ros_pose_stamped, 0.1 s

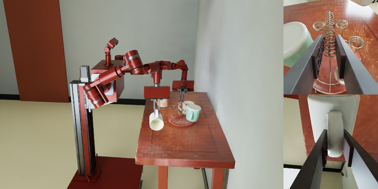R 414 -242 172, 2 -18 -98, 99 15 -1, 18. L 583 28 159, -8 -82 -56, -98 16 -9, 15. Base. Head 0 42. Camera 493 -1776 854, -11 93 -34, 99 11 0
right_pose: {position: {x: 0.4142, y: -0.2420, z: 0.1723}, orientation: {x: 0.649, y: 0.755, z: -0.063, w: 0.069}}
right_gripper: {position: 0.0179}
left_pose: {position: {x: 0.5828, y: 0.0277, z: 0.1594}, orientation: {x: 0.558, y: -0.685, z: 0.331, w: 0.330}}
left_gripper: {position: 0.0148}
base: {forward: 0.0000, left: 0.0000, turn_left: 0.000}
head: {pan: 0.000, tilt: 0.734}

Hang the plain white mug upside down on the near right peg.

right_pose: {position: {x: 0.4321, y: -0.2412, z: 0.1954}, orientation: {x: 0.659, y: 0.752, z: 0.018, w: -0.020}}
right_gripper: {position: 0.0000}
left_pose: {position: {x: 0.5827, y: 0.0277, z: 0.1594}, orientation: {x: 0.558, y: -0.685, z: 0.330, w: 0.331}}
left_gripper: {position: 0.0000}
